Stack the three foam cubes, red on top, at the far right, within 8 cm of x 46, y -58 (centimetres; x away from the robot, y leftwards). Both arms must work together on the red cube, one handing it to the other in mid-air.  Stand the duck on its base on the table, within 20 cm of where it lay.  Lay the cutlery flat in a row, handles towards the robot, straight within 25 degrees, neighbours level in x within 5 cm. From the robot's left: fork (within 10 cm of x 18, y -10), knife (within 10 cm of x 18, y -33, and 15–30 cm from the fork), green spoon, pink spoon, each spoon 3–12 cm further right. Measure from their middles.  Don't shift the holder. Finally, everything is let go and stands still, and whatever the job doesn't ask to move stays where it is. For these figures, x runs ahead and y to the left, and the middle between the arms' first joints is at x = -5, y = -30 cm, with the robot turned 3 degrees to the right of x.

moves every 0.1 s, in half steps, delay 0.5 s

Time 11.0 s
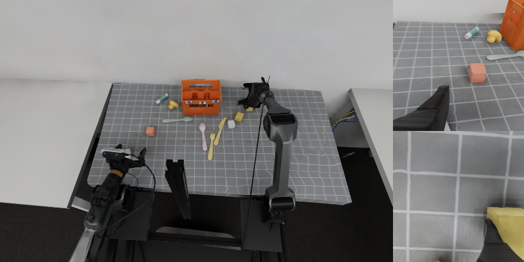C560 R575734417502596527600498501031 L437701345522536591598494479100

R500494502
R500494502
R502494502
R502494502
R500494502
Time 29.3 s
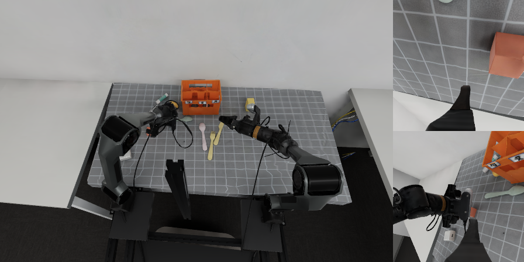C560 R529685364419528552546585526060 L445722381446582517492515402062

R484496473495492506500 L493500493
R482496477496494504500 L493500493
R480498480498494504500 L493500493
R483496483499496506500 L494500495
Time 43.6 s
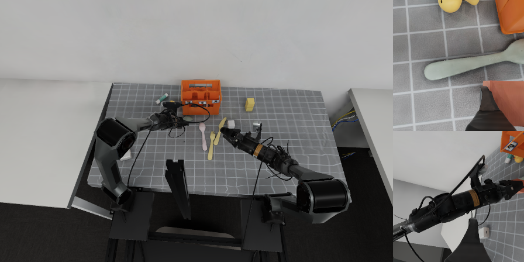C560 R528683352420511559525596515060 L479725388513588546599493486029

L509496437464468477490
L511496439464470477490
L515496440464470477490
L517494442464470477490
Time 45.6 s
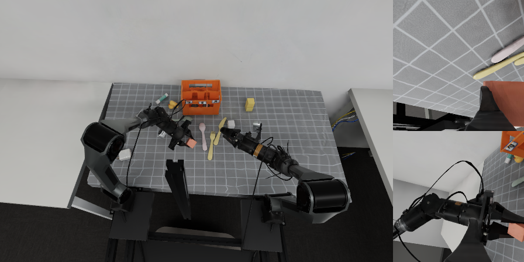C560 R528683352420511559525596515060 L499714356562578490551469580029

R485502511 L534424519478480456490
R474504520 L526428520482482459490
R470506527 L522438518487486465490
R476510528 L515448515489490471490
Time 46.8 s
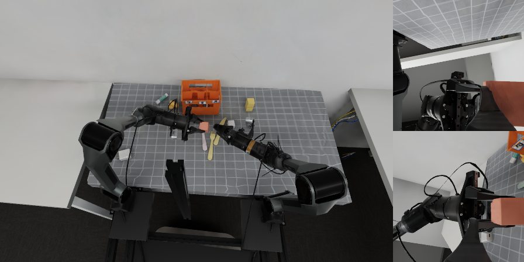C560 R521683356419511558524596516060 L513690363593536499510478597029

R499510508 L502480502499500490490
R501510508 L500484500499502492490
R501508506 L500484500499502492490
R503508506 L500484500499502492490
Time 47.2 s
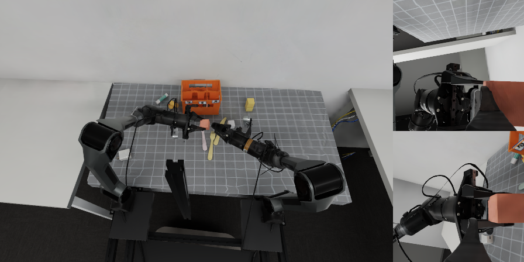C560 R519683357419511558524596516060 L513688365595531501505480598029

R503508506 L500484500499502492490
R503508506 L500484500499502492490
R502508504 L500484500501502492490
R502508504 L502486500501500494490
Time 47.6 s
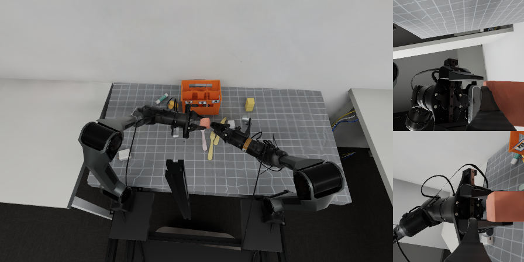C560 R519683358420511558525596516060 L513687365595530502505480598029

R500508504 L502490502
R500508504 L500492502
R502506504 L500492500
R502506504 L500494500
R502506504 L500494500
R500506502 L500494500
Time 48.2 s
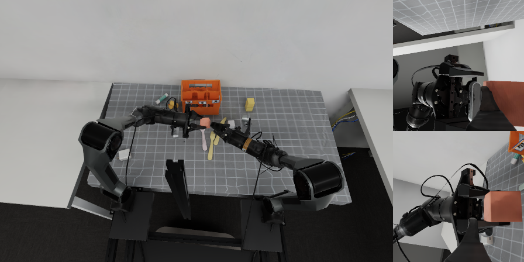C560 R519683358420511559525596516060 L513686365596528501505480598029

R500506502 L500494500
R502506502 L500494500
R502506504 L500494500
R502506504 L500494500
R500506502 L500496498
R500506502
R500506502
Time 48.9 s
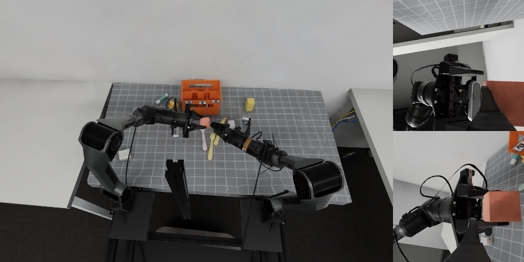C560 R519683358420511559525596516060 L513686365596528501504480598029

R502506504
R502506504
R500506502
R487508513
R478510522 L500498500
R474510528
R482510524
R484510519
R485510515500502500500
R487508515
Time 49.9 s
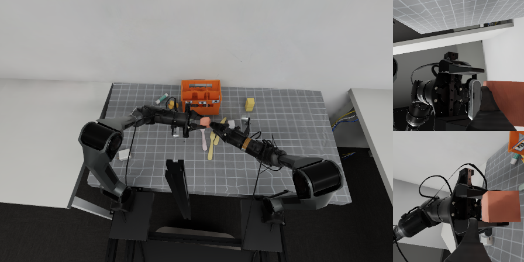C560 R517684359420511558525596516060 L514686365596527502504480598029

R487508515
R491506511
R491506511
R491506513
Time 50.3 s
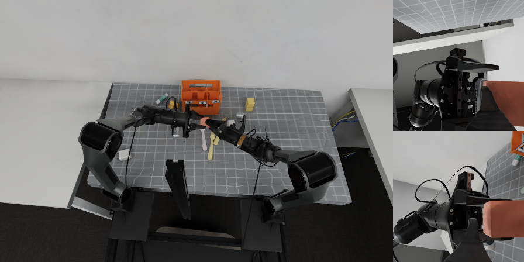C560 R514685362420511559525596516060 L514686365596527502504480598029

R493506511500500502460
R497506506500500500460
R498504502500500500460
R500506502500502500473
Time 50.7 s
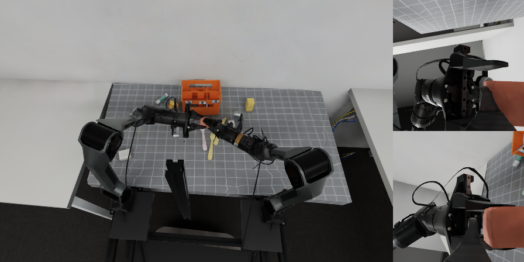C560 R512685364420511559525596516060 L514686365596527502504480598029

R500506502500502500473
R500506502500502500473
R502506502
R502506500
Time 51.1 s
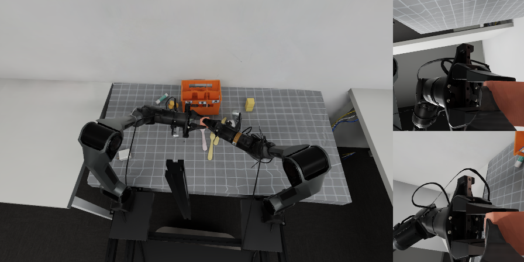C560 R511685365420510559524596516029 L513686365596527502504480598029

R502506500
R502506502
R502506502
R502508500
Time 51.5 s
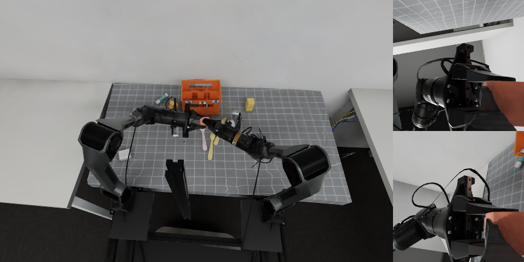C560 R511685365420510559524596517028 L513686365596527502504480598029

R500506500
R502506500
R502506500
R502508500
R502506500
R502506500
R502508500
R502508500 L500500502500500500532
R502508500 L500500502500500500532
R502506500 L500500502500500500525
R502506500 L500500502500500500506
R523504484 L476494502
R544502470 L450488500
R551508482501504492490 L431488514496492504500
R546510498505508484490 L424496525493486507500
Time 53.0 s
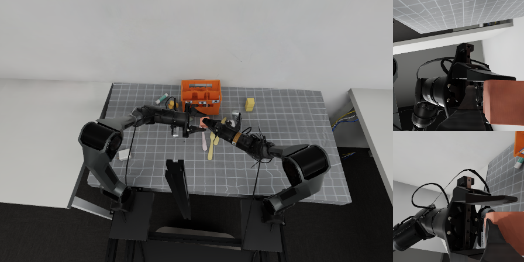C560 R511685365420510559524596516028 L513686365596527502504480598059

R531510507505508484490 L442504521491486507500
R530522522504510478490 L444510531489484509500
R531530531506512471490 L443512539487480511500
R531528537508514471490 L443512543485478513500
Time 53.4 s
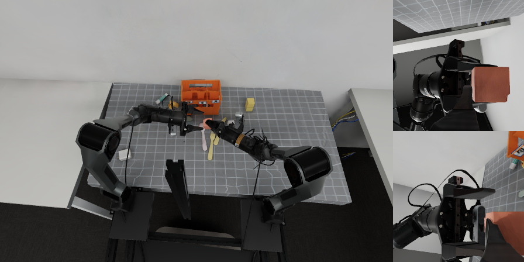C560 R516687363421512561526595515028 L507683367596527504502479598059

R534528541507514469490 L445510557487476513500
R538532545503516470490 L448512569485474515500
R538532545501516470490 L452516568485474515500
R540536543501516468490 L450524573483472517500
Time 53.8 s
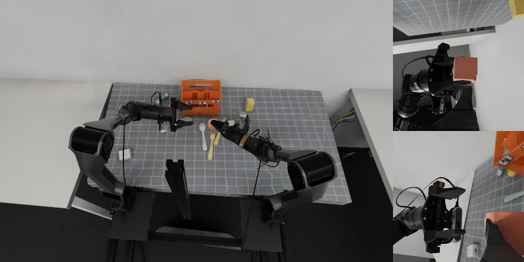C560 R521689366426518565537592516028 L497683373594531512492485599059

R542538541499516466490 L450530575481472518500
R541534539499514468490 L452530570481474516500
R545536536497514468490 L456538572479474516500
R547538534495512466490 L458544574479474516500
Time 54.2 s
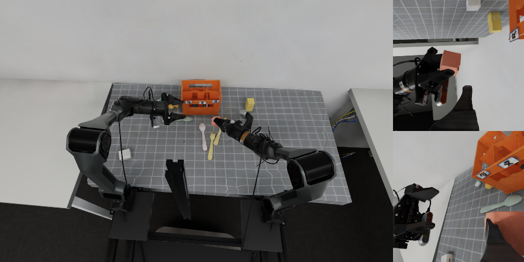C560 R526694372434528570553583516028 L489683383590537522481491598059

R545536528495512468490 L462546570479476514500
R545534528493510468490 L468554569479476514500
R547534528493510466490 L474562570477476514500
R549532528491510467490 L478564568479478514500
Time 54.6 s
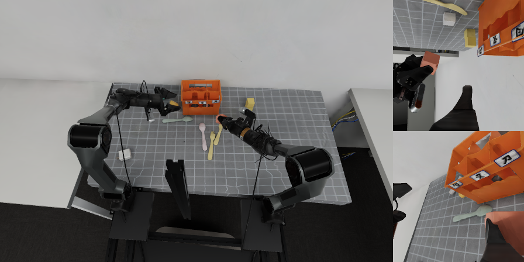C560 R532699378445538575568573512028 L482686394584546529468498595059

R549530530491510467490 L480568566479478514500
R551526534491510469490 L482570566479476514500
R551524538491508469490 L484574566479476514500
R538518525492506479490 L490554545487484511500
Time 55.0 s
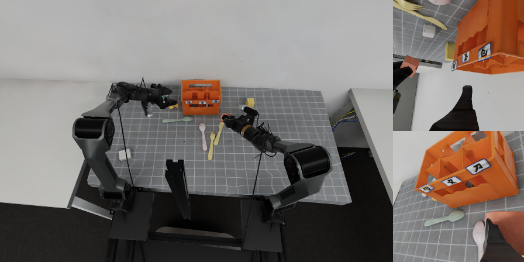C560 R538704383457549576580559507028 L477693405577555533457507590059

R543514532490506477490 L495558537489486511500
R552512544487508471490 L497566538491486509500
R550510544490508473490 L499564536493488509500
R554506548488506473490 L498562524497492506500
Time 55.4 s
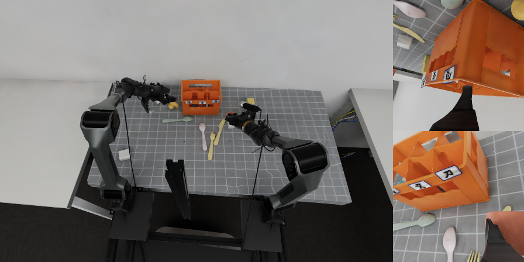C560 R545708388470559575590544501028 L474704416569564534446514583059

R557504553485506471490 L501554514499496506500
R554502550486504475490 L503544510
R557498551484502475490 L505530508
R559496553482500475490 L503516506
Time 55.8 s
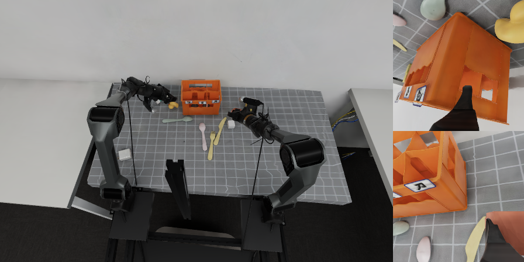C560 R552709395481566573595531497028 L474713421565568534440518578059

R561492559478500476490 L503508506
R543496538483500483490 L502506504
R541498531481494488490 L502506504
R539500529479492490490 L502506504
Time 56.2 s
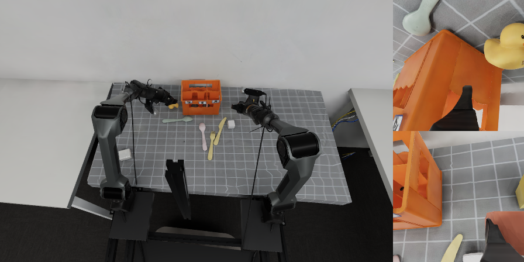C560 R560709404492572569598517494028 L474720423563570534439518577059

R539498531479490490490 L500506504
R534498523483492491490 L500506504
R523510512488496495490 L500506502
R514520505492498497490 L502506502
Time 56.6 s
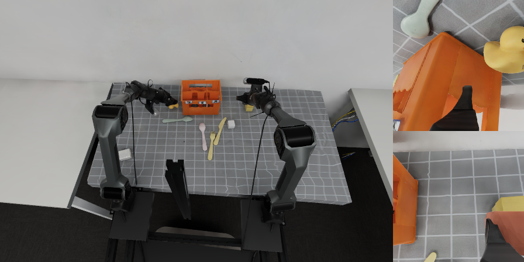C560 R568707412499579562600505494028 L474720423563570534439518577059

R510524501 L502506502
R508522501 L502506502
R510518503 L500506502
R510518505498500500490 L500506502
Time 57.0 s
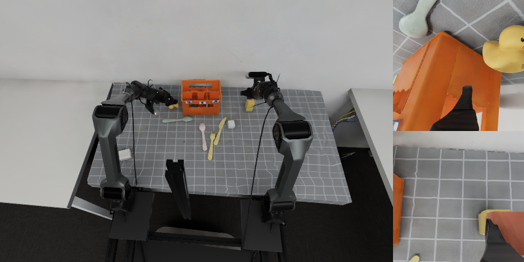C560 R573707417500584554600500499028 L474720423563570534439517577059

R510518505 L500506500
R508514503 L500504500
R506506503 L500504500
R506500503 L500506500
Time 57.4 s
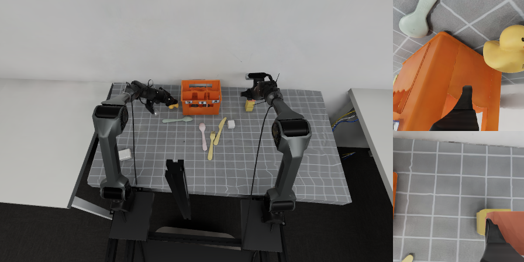C560 R573710417501585552600499500028 L474720423563570535439517577059

R506500503 L500506500
R506500501 L500504500
R506500501 L500504500
R506500501 L500504500
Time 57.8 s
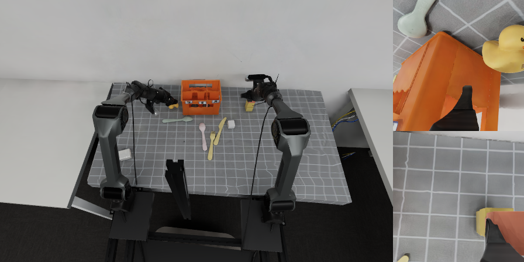C560 R574713417500586551600499501028 L474721423562570535438517577059

R506500501 L500504500
R506500501 L500504500
R504500502 L500504500
L500504500
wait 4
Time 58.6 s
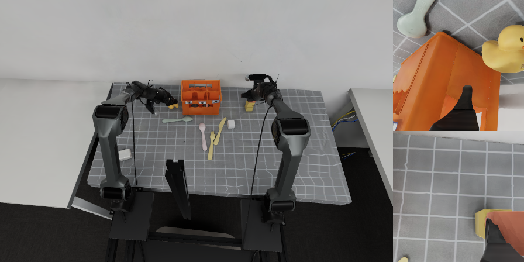C560 R574713418500586551600499500028 L474721423562570535438516577059

R502508500
R502514502
R502514500
R500516498
R500518498
R500514498500500500514
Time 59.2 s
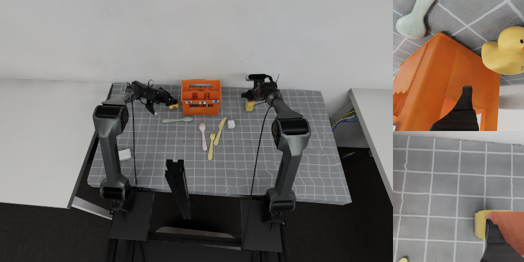C560 R574713418500586552600499500028 L474721423562570535438516577059

R500510498
R500506498
R500504498498500500491
R500504496498500500491
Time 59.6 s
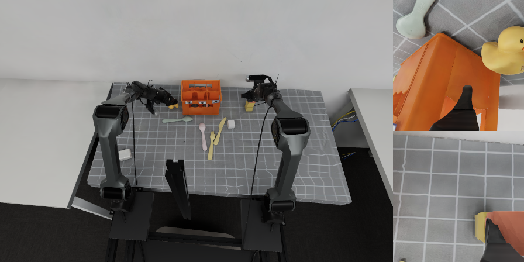C560 R575715418500585552600500500028 L474721423562570535438516577059

R500504496498500500495
R500504496
R500502496
R500502496
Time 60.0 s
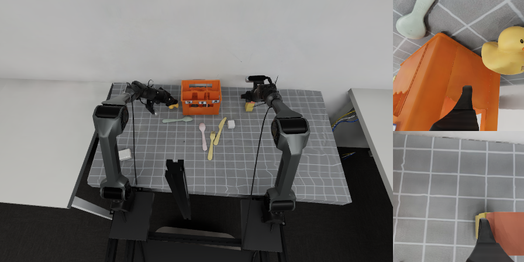C560 R575715419500585552600500500037 L474721423562570535438516577059

R500502496498500500528
R500502496498500500528
R500502496498500500515
R502504496
R502504496
